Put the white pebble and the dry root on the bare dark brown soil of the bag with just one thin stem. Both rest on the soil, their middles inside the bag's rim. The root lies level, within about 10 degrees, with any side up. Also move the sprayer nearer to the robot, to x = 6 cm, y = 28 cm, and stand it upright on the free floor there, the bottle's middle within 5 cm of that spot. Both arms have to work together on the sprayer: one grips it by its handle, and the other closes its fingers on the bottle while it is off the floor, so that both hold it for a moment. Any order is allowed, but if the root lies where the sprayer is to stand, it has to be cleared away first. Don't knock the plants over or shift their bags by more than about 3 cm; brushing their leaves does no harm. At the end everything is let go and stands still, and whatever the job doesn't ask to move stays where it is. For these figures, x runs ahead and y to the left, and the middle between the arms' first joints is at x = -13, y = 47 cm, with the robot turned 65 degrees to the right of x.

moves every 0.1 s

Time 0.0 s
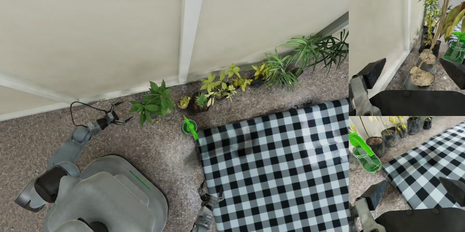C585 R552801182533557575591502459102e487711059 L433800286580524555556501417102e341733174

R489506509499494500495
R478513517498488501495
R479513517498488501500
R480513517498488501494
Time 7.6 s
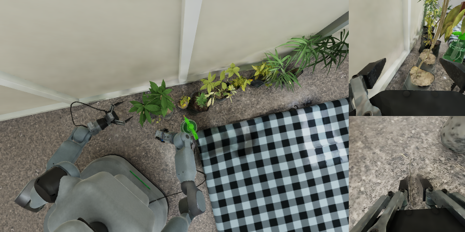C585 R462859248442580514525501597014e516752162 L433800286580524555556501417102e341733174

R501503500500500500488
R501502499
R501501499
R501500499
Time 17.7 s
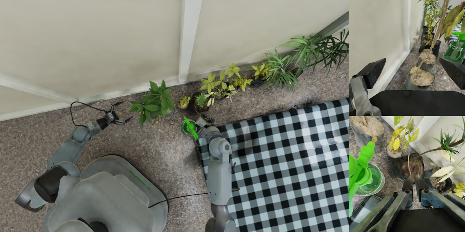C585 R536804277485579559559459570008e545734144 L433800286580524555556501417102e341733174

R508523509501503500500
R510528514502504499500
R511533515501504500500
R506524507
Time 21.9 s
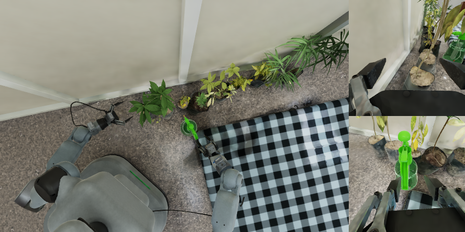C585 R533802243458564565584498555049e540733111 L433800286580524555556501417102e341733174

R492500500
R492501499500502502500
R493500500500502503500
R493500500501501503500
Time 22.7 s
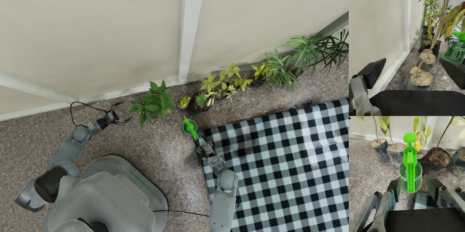C585 R529802243457561566585502553049e538734109 L433800286580524555556501417102e341733174

hold
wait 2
R495507508500501500500 L504501491499502501500
R490514514 L509503482499505502500
R487517514499501500500 L512503476498506503500e486488506
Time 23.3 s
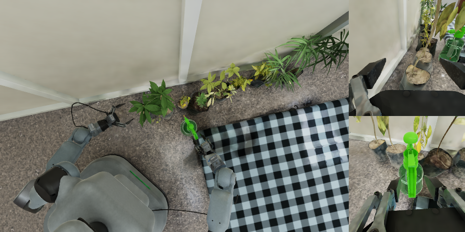C585 R526805246458561567586501552049e537736111 L435801282582526552553501415102e340732174

R492514512 L512503476498506503500e484487508
R495510508500501500489 L512503475498507502500
R497507505500501500489 L511504476498506502500
R499505502499500500460 L511503477499506503500
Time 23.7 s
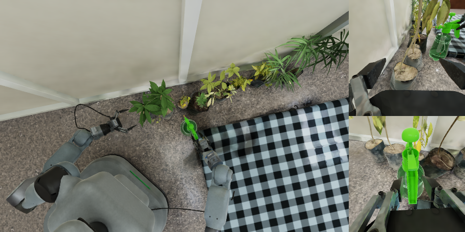C585 R524808250459561568586501551034e536739114 L440803272585530544546501411102e336728176

R499504500499500500460 L512503477499506503500e491492505
R499488499500500500473 L512502477499506503500e491492506
R498473499500500500483 L511503476498506503500
R487468497501500500483 L511503477498506502500
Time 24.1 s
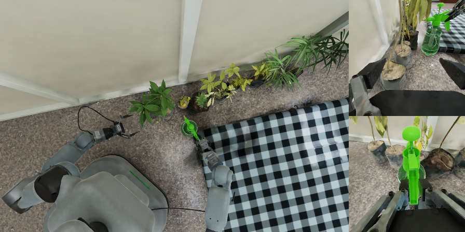C585 R523803249460562567587502550018e536737112 L444804263587535536538501408102e333725177

R475471494501499499483 L511503478499506502500
R479485494 L507501486500504502500
R478490493 L506500488500503501500
R474493490 L507501486499503502500
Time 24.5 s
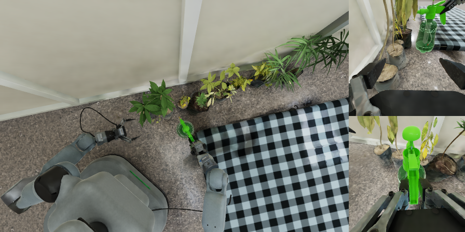C585 R515798246460562567586501550018e535736107 L447805256588537531533501405102e333724177

R466492488 L507503485499503502500
R464493488 L508501485500504502500
R465495487 L508502484499504502500
R465497487 L508501485499504501500
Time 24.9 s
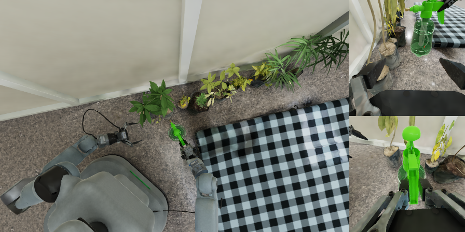C585 R502796240460562568586501550018e532735100 L450806250588540526528501404102e332724177

R464499487 L507501485500504502500
R463500486 L507502484500504502500
R464500486 L508501485499504502500
R464499486 L507502485499504502500
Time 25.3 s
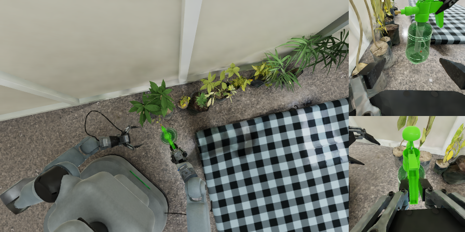C585 R489796235460562568586501550018e528735096 L453807244588543520522501403102e332723177

R464499487 L508500484500504501500
R466499487 L507501485499503502500
R477499492 L505501491
R482499494 L504499493500502500500
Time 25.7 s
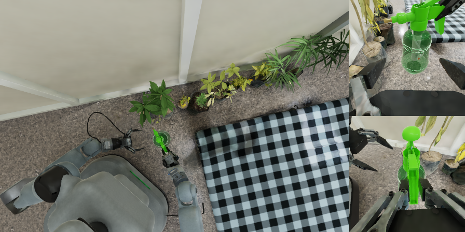C585 R479797231460562567586501551018e525735092 L455808239588545517518501402102e332723177

R483499495 L504501492500502501500
R481499494 L504501492
R484498495 L504499494500502500500
R488498496 L503500496
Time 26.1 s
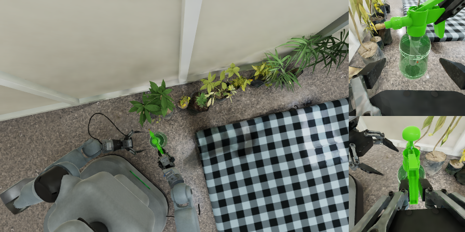C585 R473797228460562567586501551018e523735091 L456808237588546515516501401102e332723177

R490498497 L502500496
R491499498 L502500496500501501500
R491499498 L502500497
R490499498 L502499497
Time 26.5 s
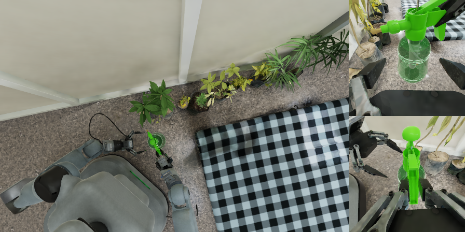C585 R470797227460562567586501551018e522735090 L457808235587547514515501401102e332723177

R491498498 L502500497500501500500
R494498499 L501500498
R497498500
R498499500
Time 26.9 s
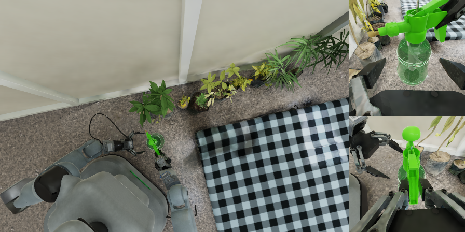C585 R469797227459562567586501551018e522735090 L457808235587547513514501401102e332723177

R498499500
hold
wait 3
L513507499
L526514498
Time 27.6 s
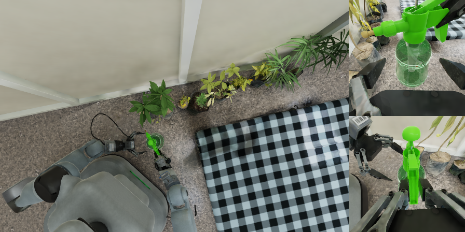C585 R469797227459562567586501551018e522735090 L461810234587547513514501401102e333726178

L528513500
L523512500
L515509500
L511506500e503507508
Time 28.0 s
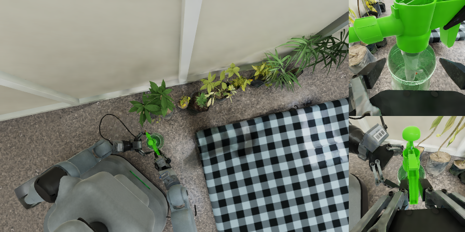C585 R469797227459562567586501551018e522735090 L469814234588547513514501401102e338733179

L505503501500499500468e499503508
L501501500500500500468
L500501500500500501477
L500501498499500500487
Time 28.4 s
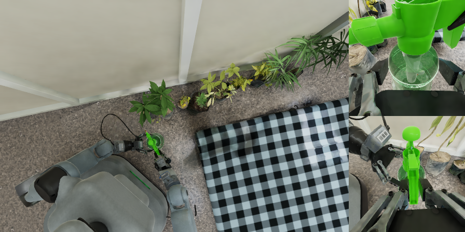C585 R469797227459562567586501551018e522735089 L470815235587547513514501401082e338733181

L500501498500500500487
L500501498500500500488
hold
hold
R500502500 L500504499
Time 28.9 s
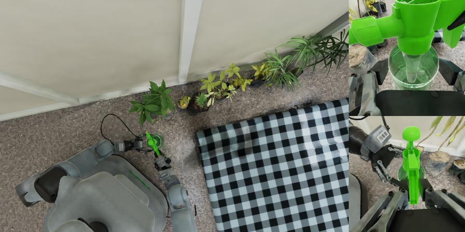C585 R469797226459562567586501551018e522735090 L470815235587547513514502401082e338733181

R500505500 L500506499
R500511501 L500512500
R500516501 L500517500
R500511501 L500512499
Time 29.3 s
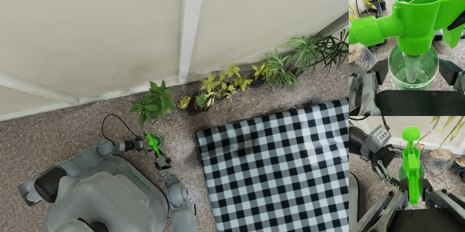C585 R469801226459562567586501551018e521736090 L470820234587547513514501401082e340735182

R500509501 L500511499e500503508
R500510501 L500511500e500504509
R500510501 L500511500
R500508501 L500509500
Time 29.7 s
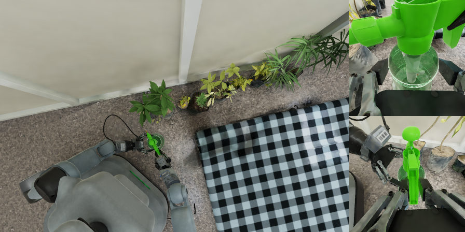C585 R469805226459562567586502551018e520737090 L470824234587547513514501401082e340736184

R500506502 L500507501
R500506501 L500507500
R500506501 L501507501
R500506501 L501507501
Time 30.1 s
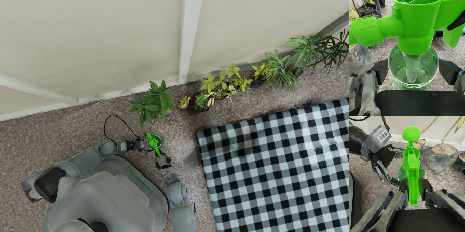C585 R469808226459562567586501551018e520738091 L470826234587547513514501401082e341737184

R500504502 L500505501e499502507
R500503501 L500504500e499501506
R499503500 L499504498
R499503499 L499504498
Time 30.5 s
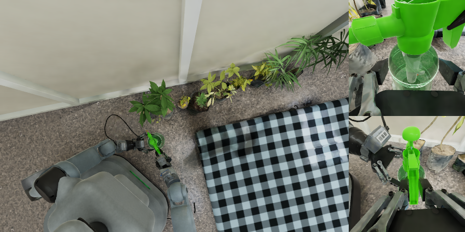C585 R469808227459561568586501551018e519738091 L470826235588546514515502401082e341738186

R499503499 L499504498
R499503499 L499504498
R499502499 L499504498
R499502499 L499504498
R499503499 L499504498
R499503499499500500528 L499504498499500501520
R498503499499500500528 L499504498499500501520
R499503498499500500523 L498503498500500501515
